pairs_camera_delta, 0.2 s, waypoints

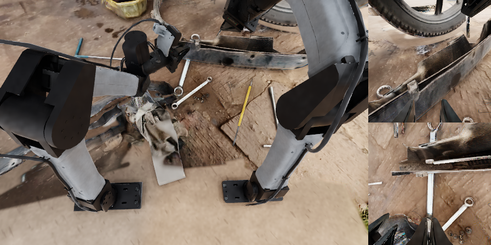R 127 -305 483, -38 -12 92, 87 30 40, 5. L 0 -264 534, 77 -54 34, 62 76 -20, 24. Camera 598, 2 -33 -94

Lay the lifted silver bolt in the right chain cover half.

R: position x=+6 y=-9 z=+16 rotation rx=-3.5 ry=-0.5 rz=+11.0 grip=-5 | L: position x=-50 y=+3 z=+9 rotation rx=-3.5 ry=-5.7 rz=+6.5 grip=-1
